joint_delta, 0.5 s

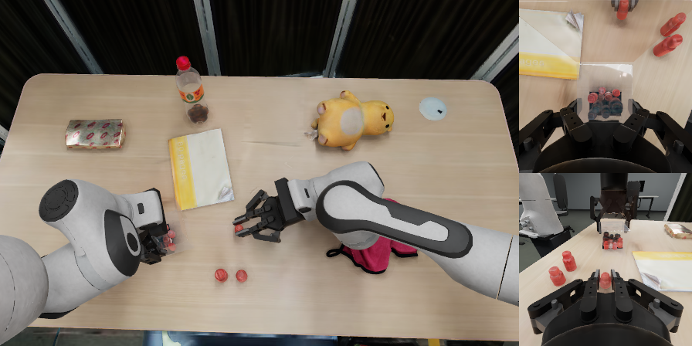R joints 111 -81 -118 -135 -19 143 -147, 398 -4 46, -29 87 -40, 95 31 -1, 20. L joints -11 0 0 -163 -43 165 55, 365 189 62, 7 -19 -98, -94 -33 0, 80. Camera 189 -66 904, 38 3 -93, 5 -100 -1

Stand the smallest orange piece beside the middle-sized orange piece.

R351540489385434464492481 L500500500500500500500460
